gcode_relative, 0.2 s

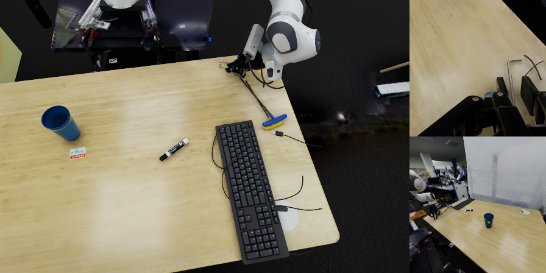R 281 429 15, -28 -72 -64, -93 36 0, 22. Camera 995 311 820, -45 1 -89, 2 100 1

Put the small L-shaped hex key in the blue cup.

G91 G1 X0.6 Y-0.3 Z0.0 A0.0 B0.0 C0.0 S22.4
